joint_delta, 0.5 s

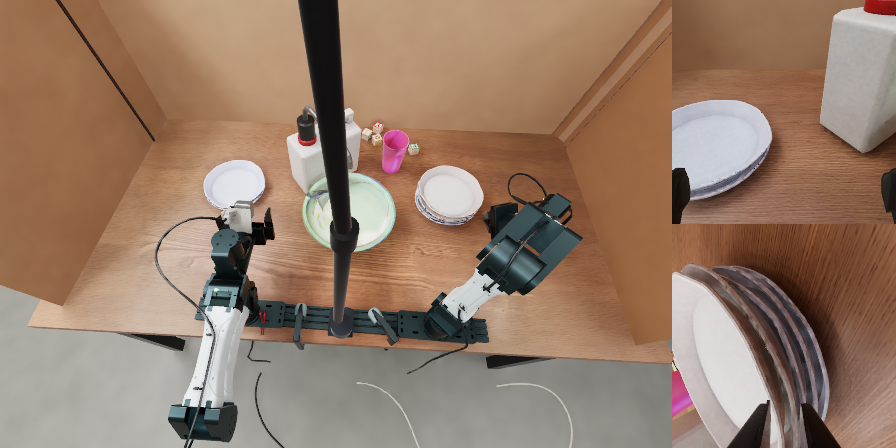R joints -43 94 50 -21 -39 38, 319 -412 95, 67 21 -71, -68 -21 -70, 16. L joints 0 0 3 -13 -1 1, 237 258 168, 98 3 -18, 2 -100 -1, 93. Camera -187 6 878, 49 3 -87, 7 -100 1

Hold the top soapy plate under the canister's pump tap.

R502500485504509498499
